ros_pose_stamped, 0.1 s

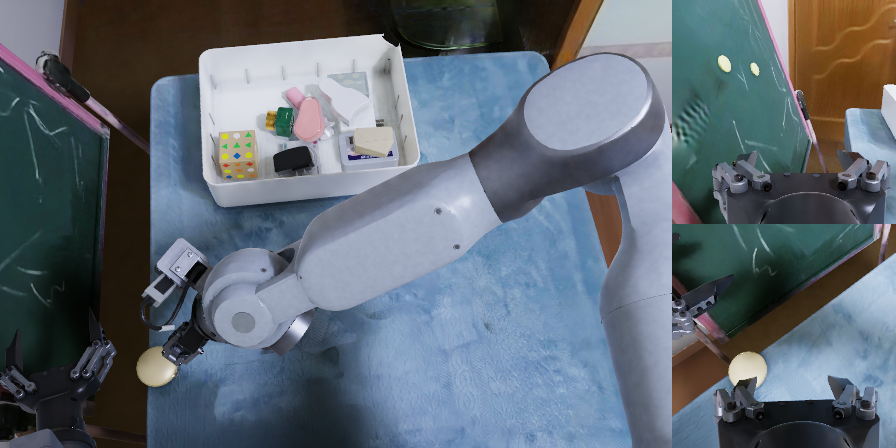R 480 68 82, 36 25 -90, 54 -84 -1, 80. L 535 219 132, 94 -13 -30, -14 -99 0, 90. Camera 127 22 1016, 39 -19 -90, -44 -90 0
right_pose: {position: {x: 0.4798, y: 0.0681, z: 0.0818}, orientation: {x: -0.935, y: -0.274, z: -0.215, w: 0.070}}
right_gripper: {position: 0.0804}
left_pose: {position: {x: 0.5354, y: 0.2194, z: 0.1318}, orientation: {x: 0.804, y: -0.056, z: 0.590, w: 0.041}}
left_gripper: {position: 0.0898}

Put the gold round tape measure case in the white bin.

right_pose: {position: {x: 0.4655, y: 0.0867, z: 0.0767}, orientation: {x: -0.927, y: -0.297, z: -0.218, w: 0.073}}
right_gripper: {position: 0.0812}
